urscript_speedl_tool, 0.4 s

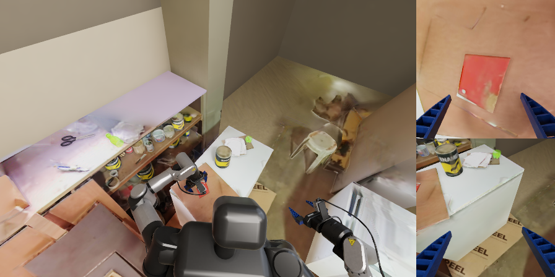R 493 921 316, -28 58 77, 94 1 34, 102. L -28 1102 505, 23 97 -1, -79 18 -59, 98. Camera 1169, 2 77 63, 100 -3 0

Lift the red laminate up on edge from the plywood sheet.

speedl(in_tool([0.000, 0.000, 0.000, 0.00, 0.00, 0.00]), a=5) # right
rq_move(0) # right
speedl(in_tool([-0.008, -0.038, 0.043, -0.43, -0.17, 0.53]), a=5) # left
rq_move(11) # left
